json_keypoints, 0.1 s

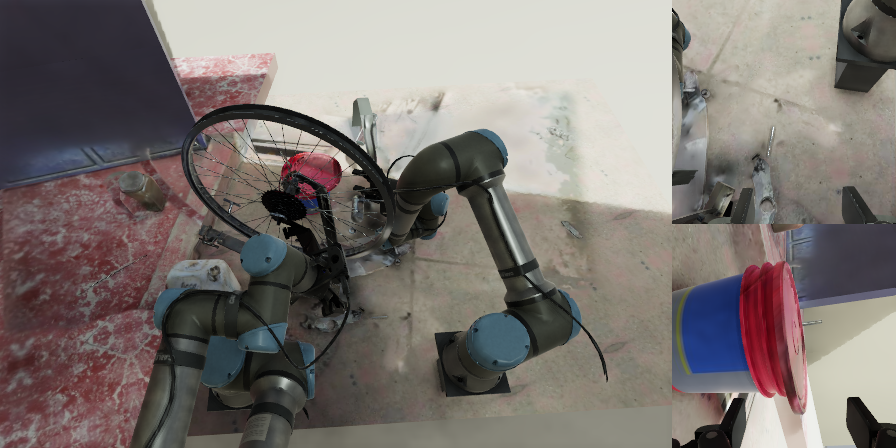R 621 -45 185, 49 86 -15, 20 6 98, 70. L 133 30 386, 8 -47 -88, -99 -17 0, 60. Camera -198 44 1245, 52 -1 -85, -6 -100 -2
{"right": {"points": [562.2, -148.1, 202.9, 612.6, -47.9, 141.0, 630.3, -42.7, 228.7]}, "left": {"points": [123.7, 85.7, 491.7, 93.2, 23.1, 386.0, 172.4, 36.6, 385.7]}}

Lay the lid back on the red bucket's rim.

{"right": {"points": [562.1, -147.9, 204.5, 612.7, -47.8, 142.7, 630.1, -42.6, 230.8]}, "left": {"points": [123.8, 85.7, 491.4, 93.1, 23.1, 385.8, 172.5, 36.6, 385.4]}}
